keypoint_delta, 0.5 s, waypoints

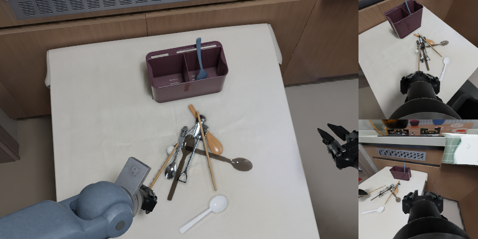R 312 978 340, -33 64 69, 90 1 43, 22. L -71 1112 237, 19 93 31, 85 0 -52, 5. Camera 1154, 0 94 35, 100 0 0

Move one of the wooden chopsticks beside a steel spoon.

R500500500500500500500500500 L502479502497499503505499498
